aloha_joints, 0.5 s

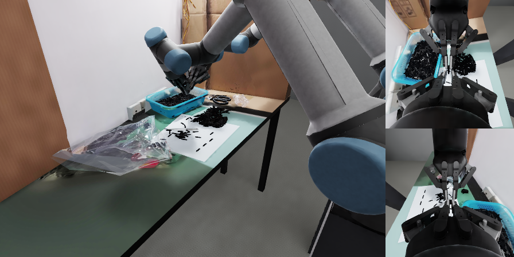R joints -181 -41 84 -132 -40 -92, 710 5 174, 0 77 -64, 100 0 0, 5. L joints -201 -42 83 -144 -121 66, 709 44 166, 0 -54 -84, -100 0 0, 15. Camera 87 813 549, 52 -69 -50, -80 -60 0
[-3.501, -0.736, 1.457, -2.513, -2.106, 1.151, 0.18, -3.164, -0.721, 1.470, -2.296, -0.695, -1.604, 0.06]

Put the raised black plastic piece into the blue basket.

[-3.463, -0.805, 1.463, -2.431, -2.114, 1.191, 0.17, -3.165, -0.719, 1.472, -2.298, -0.696, -1.605, 0.00]
